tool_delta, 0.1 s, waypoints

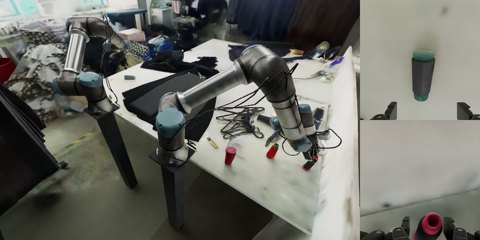R 729 764 534, 35 82 -46, -78 -2 -62, 51. L -556 709 1648, 31 95 3, -7 0 100, 82. Camera 847, 0 66 75, 100 1 0

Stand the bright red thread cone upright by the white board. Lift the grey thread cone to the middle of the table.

R503501484500500499499 L500500500500500500501
